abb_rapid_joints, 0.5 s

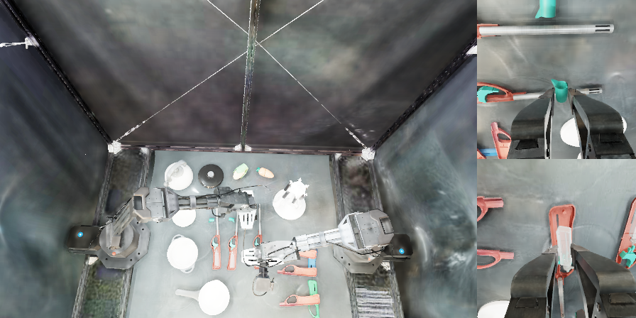R joints 9 16 14 -1 60 -79, -60 -71 62, 0 0 -100, 2 100 0, 11. L joints 13 31 -5 -3 54 -164, 108 -44 44, 0 -20 -98, 100 -1 0, 13. Camera -206 45 1264, 42 -2 -91, 2 -100 3
T_ROB_R: MoveAbsJ [9.0,16.1,13.9,-1.0,60.1,-79.1], vmax, fine, tool0;
T_ROB_R: g_MoveTo 11.4;
T_ROB_L: MoveAbsJ [13.4,31.1,-5.3,-2.6,53.8,-164.3], vmax, fine, tool0;
T_ROB_L: g_MoveTo 13.5;

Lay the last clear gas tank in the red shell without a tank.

T_ROB_R: MoveAbsJ [8.5,15.6,14.5,-0.4,59.9,-79.7], vmax, fine, tool0;
T_ROB_R: g_MoveTo 0.0;
T_ROB_L: MoveAbsJ [12.9,30.7,-6.7,-2.7,54.1,-165.1], vmax, fine, tool0;
T_ROB_L: g_MoveTo 0.0;
